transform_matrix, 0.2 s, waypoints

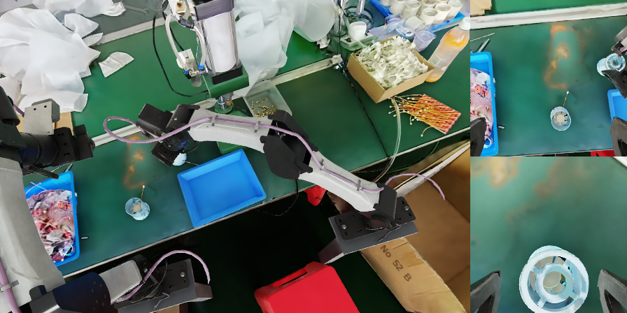R 364 185 73, 35 32 -88, 68 -73 1, 70. L 275 353 312, 49 1 -87, -1 -100 -1, 90. Camera -110 30 809, 46 -3 -89, -26 -96 -10
right matrix: 0.638 0.685 0.353 0.364 0.606 -0.729 0.319 0.185 0.476 0.010 -0.879 0.073; gripper: 0.070
left matrix: 0.873 -0.007 0.487 0.275 -0.012 -1.000 0.008 0.353 0.487 -0.013 -0.873 0.312; gripper: 0.090

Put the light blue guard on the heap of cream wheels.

right matrix: 0.638 0.685 0.353 0.365 0.605 -0.729 0.321 0.183 0.477 0.009 -0.879 0.073
left matrix: 0.873 -0.007 0.487 0.275 -0.012 -1.000 0.008 0.353 0.487 -0.012 -0.873 0.312
